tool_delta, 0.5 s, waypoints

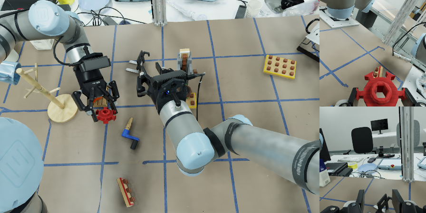R -54 517 366, -36 22 90, 93 14 34, 43. L -199 584 241, 34 45 -82, -73 -43 -54, 64. Camera 802, -5 91 42, 100 5 0

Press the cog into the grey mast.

R423366397540456519499 L500500500500500500460
